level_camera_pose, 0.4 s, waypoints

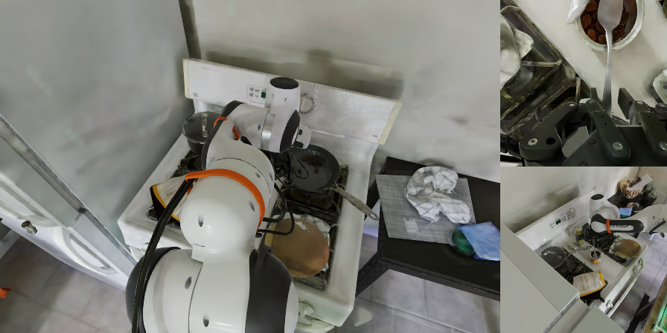R 76 714 537, 0 100 -1, -47 1 88, 32. Camera 816, 0 79 62, 100 0 0
R519679384500600499453501588032

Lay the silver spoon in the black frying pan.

R519681384500600500454500589032
